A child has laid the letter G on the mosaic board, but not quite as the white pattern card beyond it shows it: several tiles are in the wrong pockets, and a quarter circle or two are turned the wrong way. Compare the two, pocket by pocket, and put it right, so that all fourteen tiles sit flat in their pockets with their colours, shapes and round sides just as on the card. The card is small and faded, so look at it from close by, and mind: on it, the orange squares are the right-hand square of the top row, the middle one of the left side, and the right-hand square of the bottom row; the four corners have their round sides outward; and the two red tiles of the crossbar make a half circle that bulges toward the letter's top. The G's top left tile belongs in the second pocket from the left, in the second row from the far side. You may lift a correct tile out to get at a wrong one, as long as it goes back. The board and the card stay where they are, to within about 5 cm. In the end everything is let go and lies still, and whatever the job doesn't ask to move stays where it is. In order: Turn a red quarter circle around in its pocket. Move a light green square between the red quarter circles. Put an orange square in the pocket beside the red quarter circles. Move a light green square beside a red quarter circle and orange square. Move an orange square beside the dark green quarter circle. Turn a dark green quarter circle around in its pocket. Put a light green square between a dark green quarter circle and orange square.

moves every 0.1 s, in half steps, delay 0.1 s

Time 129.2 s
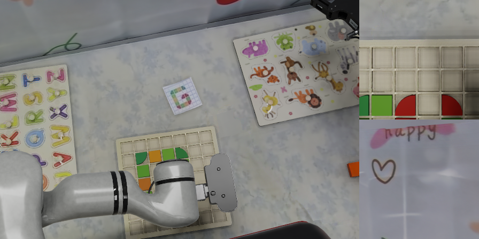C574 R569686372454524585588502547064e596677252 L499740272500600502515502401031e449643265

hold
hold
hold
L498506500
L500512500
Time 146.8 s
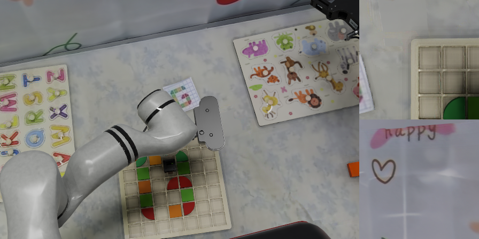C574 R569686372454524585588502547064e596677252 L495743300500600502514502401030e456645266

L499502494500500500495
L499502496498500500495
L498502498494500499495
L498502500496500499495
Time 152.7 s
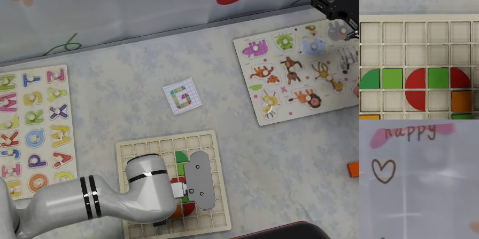C574 R569686372454524585588502547064e596677252 L490739274500600500513500401031e441647259

L496496558
L498498553504500499500
L500500551
L500500551
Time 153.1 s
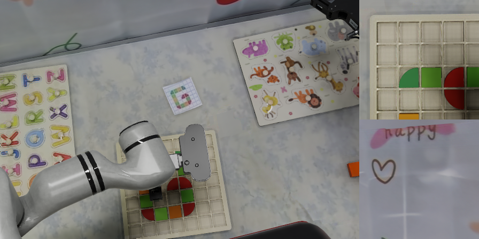C574 R569686372454524585588502547064e596677252 L488739286500600501513501401030e443645261

L503500535
L505502527
L503502525
L504500523
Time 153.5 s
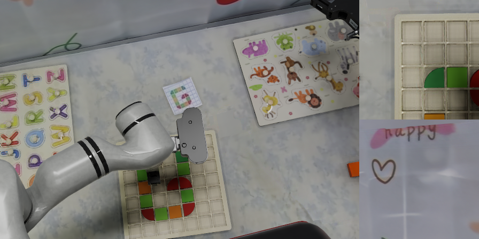C574 R569686372454524585588502547064e596677252 L487739293500600502513502401030e445644263

L504500519
L505500517
L505500515
L506500509
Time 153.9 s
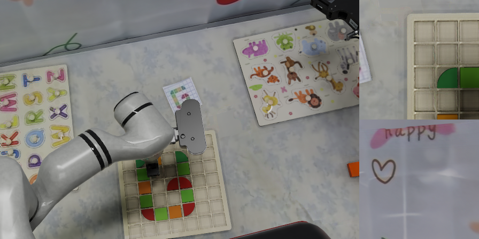C574 R569686372454524585588502547064e596677252 L486740297500600502513502401030e447644264

L507504505
L505510503
L504508501
L502502498
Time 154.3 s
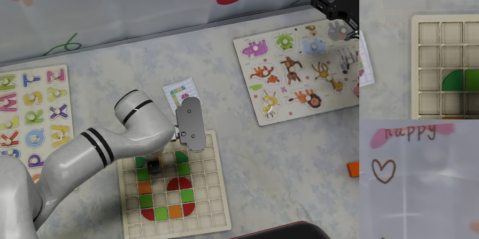C574 R569686372454524585588502547064e596677252 L487741298500600502513502401030e448644264

hold
hold
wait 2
L502506500
L502512500
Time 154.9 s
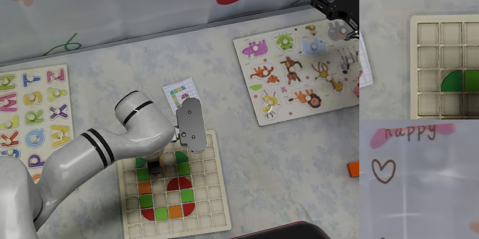C574 R569686372454524585588502547064e596677252 L487741298500600502513502401030e448645264

L500512500
L500508500
L500506500
L502504498
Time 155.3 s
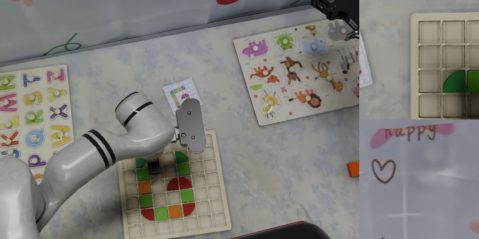C574 R569686372454524585588502547064e596677252 L487743298500600502513502401030e449645264

L501502496502500500495
L501502494502500500495
L501502496498500500495
L500502498494500499495
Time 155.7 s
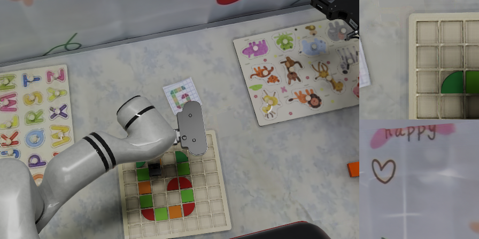C574 R569686372454524585588502547064e596677252 L487743298500600503513502401026e449646263

L500502500496500499495
L500502500498500500495
hold
L500502500500500502508
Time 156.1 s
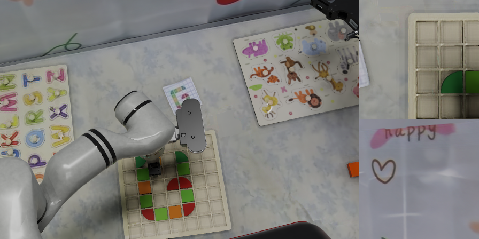C574 R569686372454524585588502547064e596677252 L487743298501600500513500401024e449646264

hold
hold
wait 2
L500494498
L500488498
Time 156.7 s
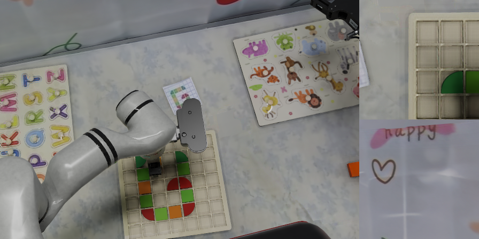C574 R569686372454524585588502547064e596677252 L487743297500600500513500401024e450645264

L500478500
L499472504
L515478507505500495500
L525486507510500492500
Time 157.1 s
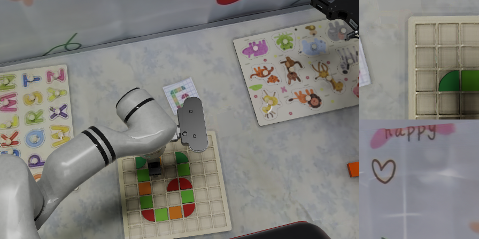C574 R569686372454524585588502547064e596677252 L488739297500600500513500401024e449644264

L524492505507500493500
L515500505507500495500
L515504505507500495500
L514506503505500497500
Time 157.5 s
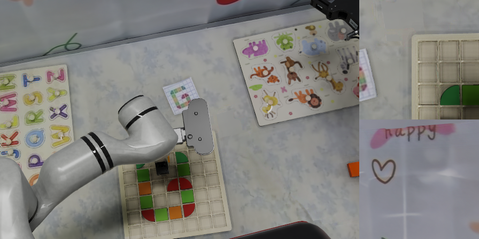C574 R569686372454524585588502547064e596677252 L492738298505600506513505401024e447644264

L514506503505500497500
L514506501
L508510500
L502514500
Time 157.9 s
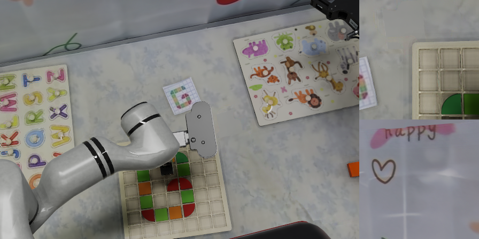C574 R569686372454524585588502547064e596677252 L495739299507599509514508401024e447645263

L500510500
L500504500
hold
hold
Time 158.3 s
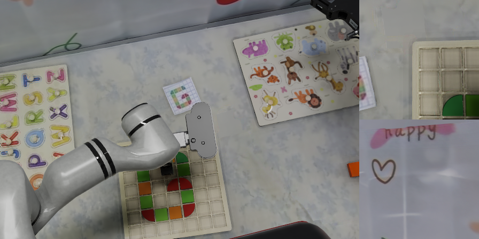C574 R569686372454524585588502547064e596677252 L494741299506599509514508401024e447646263

L502506498
L503510496
L501510496
L500506498
L498502498
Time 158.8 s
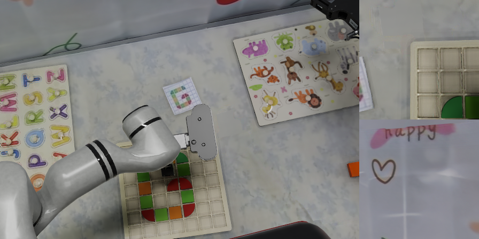C574 R569686372454524585588502547064e596677252 L495742298507599509513508401024e447647262

L499502494
L497502495
L492500498
L494500501
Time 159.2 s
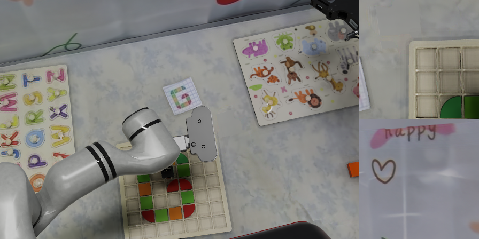C574 R569686372454524585588502547064e596677252 L495743298507599509513508401024e447647262

L498502500
hold
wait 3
L500500500500498498514
L500498500500498498506
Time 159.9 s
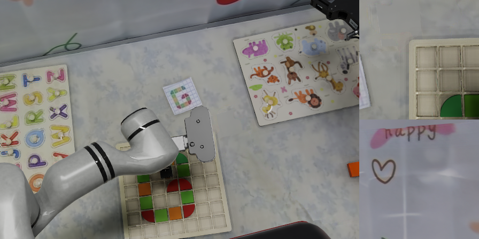C574 R569686372454524585588502547064e596677252 L494743298507599509514508401026e447647262

L500494502
L500492500
L500482502490500508500
L500474500480500516500
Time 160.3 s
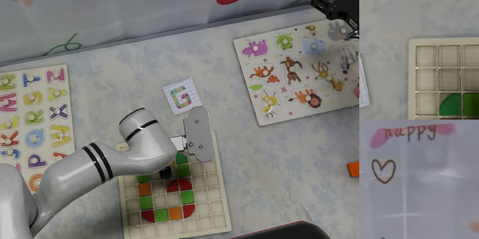C574 R569686372454524585588502547064e596677252 L493742297506600507514506401031e447647262

L510480502486460507500
L513492498496420499500
L502498500500408500500
L500500498500408500500
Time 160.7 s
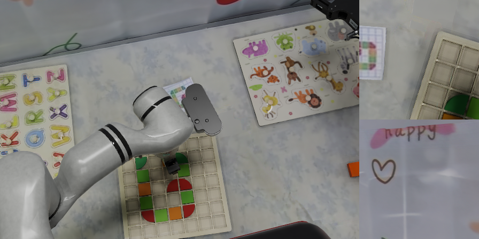C574 R569686372454524585588502547064e596677252 L494739298500600500552500414030e454645265

L502500498500408498500
L502500498500408498500
L502500500500408500500
L502500498500408500500
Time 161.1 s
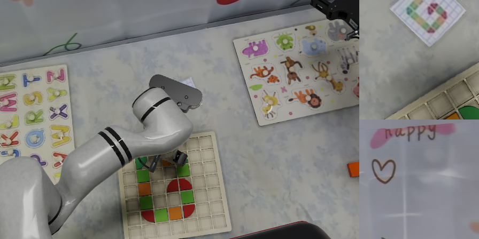C574 R569686372454524585588502547064e596677252 L494739298500600501595500469030e453647264

L478496496500440498500
L458494494499478496500
L453494499500488498500
L464498499500488498500
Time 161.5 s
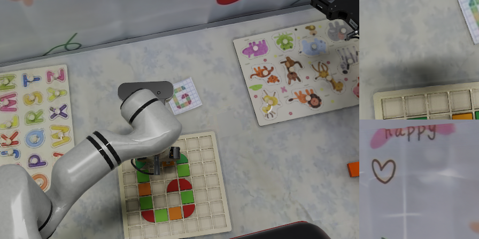C574 R569686372454524585588502547064e596677252 L489738296501600500600499505030e450649262

L472502498500490498500
L472504498500492498500e479512484
L480504500500494498500e483512484
L482504498500494498500
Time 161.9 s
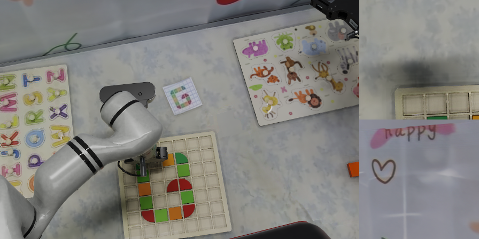C574 R569686372454524585588502547064e596677252 L483739296502600500599498510030e445650259

L485502501
L487502502502496498500
L493506503
L497510504
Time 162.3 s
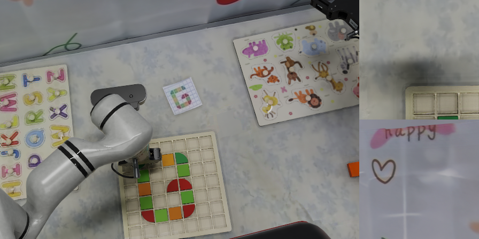C574 R569686372454524585588502547064e596677252 L481740295503600501599497513030e442651257

L500508502
hold
hold
hold
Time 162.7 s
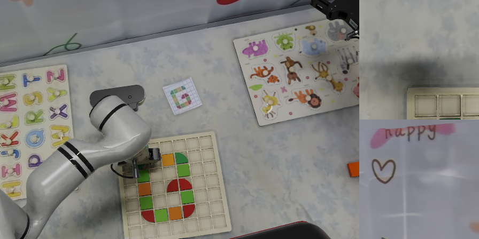C574 R569686372454524585588502547064e596677252 L480741296503600501599497513030e442652257

hold
L500506500
L500510498
L500510498
L500508500
L500506500
